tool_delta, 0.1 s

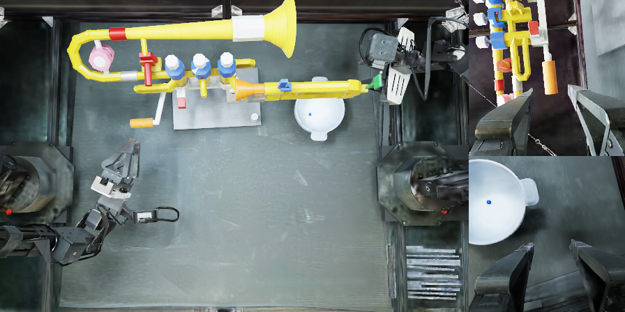R 306 758 253, -50 85 17, 22 -7 97, 39. L -199 710 79, 46 2 89, -3 100 -1, 37. Camera 857, 2 100 8, 100 -2 0

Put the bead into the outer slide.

done
